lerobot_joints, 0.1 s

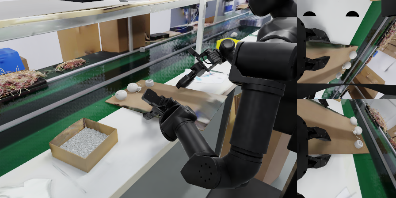R joints -13 -14 -19 -107 -69 89 -24, 497 -217 34, 51 42 -75, 6 -89 -45, 55. L joints 4 31 -23 -119 74 20 39, 484 98 33, 77 -29 -57, 8 -85 53, 55. Camera -88 802 610, 55 -67 -49, -78 -63 0
{"right_j1.pos": -12.7, "right_j2.pos": -14.5, "right_j3.pos": -19.2, "right_j4.pos": -107.3, "right_j5.pos": -69.2, "right_j6.pos": 89.2, "right_j7.pos": -23.9, "right_grip.pos": 51, "left_j1.pos": 3.7, "left_j2.pos": 30.8, "left_j3.pos": -22.5, "left_j4.pos": -119.0, "left_j5.pos": 73.6, "left_j6.pos": 19.5, "left_j7.pos": 38.7, "left_grip.pos": 51}

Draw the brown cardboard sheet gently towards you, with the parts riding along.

{"right_j1.pos": -4.0, "right_j2.pos": -12.1, "right_j3.pos": -22.9, "right_j4.pos": -115.4, "right_j5.pos": -78.9, "right_j6.pos": 89.4, "right_j7.pos": -31.8, "right_grip.pos": 50, "left_j1.pos": 10.4, "left_j2.pos": 34.1, "left_j3.pos": -21.8, "left_j4.pos": -124.9, "left_j5.pos": 73.3, "left_j6.pos": 17.8, "left_j7.pos": 37.3, "left_grip.pos": 51}
